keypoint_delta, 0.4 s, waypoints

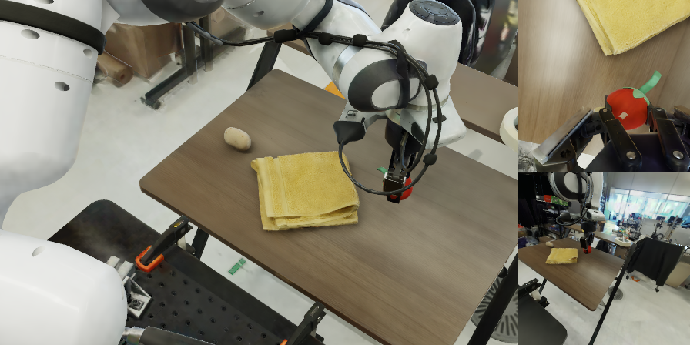R 232 846 758, 0 100 -1, 37 1 93, 40. Camera 943, 0 73 68, 100 0 0

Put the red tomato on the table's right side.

R601518473515500539485499465
